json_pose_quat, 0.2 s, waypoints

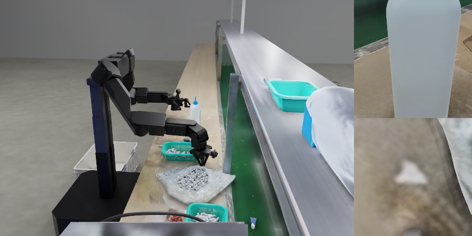R 544 -404 18, 12 6 -99, -68 -73 -13, 12. L 407 251 106, 72 -67 -14, -68 -73 1, 96. Camera 554 -1829 788, -9 93 -34, 100 10 0
{"right": {"position": [0.544, -0.404, 0.018], "rotation": [0.052, -0.928, 0.367, -0.043], "gripper": 0.012}, "left": {"position": [0.407, 0.251, 0.106], "rotation": [0.242, 0.704, -0.274, 0.609], "gripper": 0.096}}

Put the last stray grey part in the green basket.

{"right": {"position": [0.544, -0.406, 0.020], "rotation": [0.051, -0.928, 0.366, -0.045], "gripper": 0.000}}
